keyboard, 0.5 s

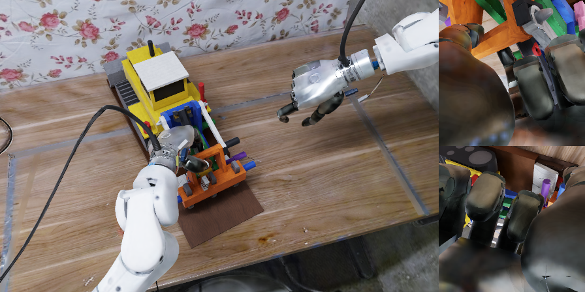R 175 673 528, -20 96 -18, 98 19 -9, 31, tips 50 -133 243, 52 -175 242, 48 -134 149, 70 -130 139, 78 -143 115. L -35 718 463, 43 86 26, -47 -3 88, 18, tips -23 143 236, -24 169 236, -7 147 143, 14 148 139, 24 161 123. Camera 893, 0 83 56, 100 0 0

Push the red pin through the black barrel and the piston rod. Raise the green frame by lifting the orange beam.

R> z3 L> a5 w7 x18
